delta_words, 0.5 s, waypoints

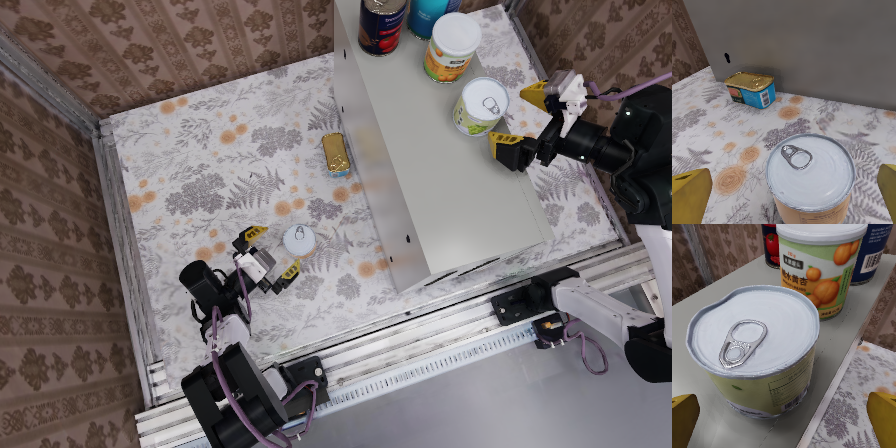R 281 622 334, -73 38 57, 62 3 78, 92. L -122 904 174, 68 19 71, 71 10 -70, 92. Camera 1006, 0 97 24, 100 0 0

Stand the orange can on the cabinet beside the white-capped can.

R right 3 up 13 near 12 tipaway 1 ccw 1 open 1 L right 6 down 16 near 8 tipnear 5 tipright 3 open 1
